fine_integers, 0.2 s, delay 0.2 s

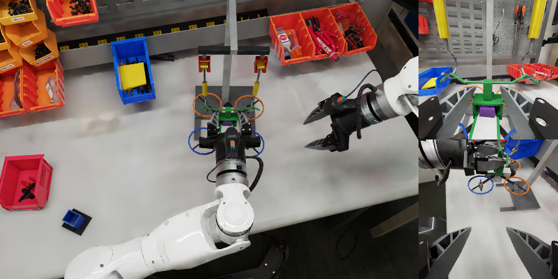R 436 -252 169, 19 58 -79, 95 -30 1, 64. L 533 -63 184, 97 -21 -9, -22 -98 0, 44. Camera 85 87 916, 46 -10 -88, -22 -98 0
43583,-25193,16918,-21412,-15786,-7441,6440,53335,-6264,18403,22013,-2413,20180,4446

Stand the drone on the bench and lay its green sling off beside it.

43582,-25180,16923,-21411,-15785,-7445,6494,53666,-6411,18607,21978,-2367,20283,0
